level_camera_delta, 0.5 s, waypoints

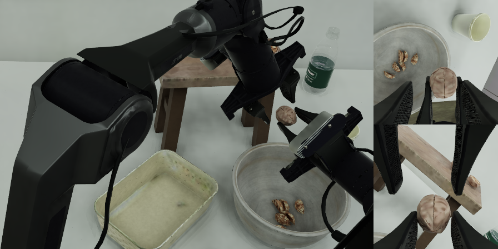R 242 514 589, -44 18 88, 68 -57 46, 31. L 208 488 594, 52 83 21, 70 -55 46, 45. Camera 718, 9 68 73, 99 -13 0

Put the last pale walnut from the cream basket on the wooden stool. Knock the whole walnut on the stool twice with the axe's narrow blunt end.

R500500500500500500489 L512512511499498500499
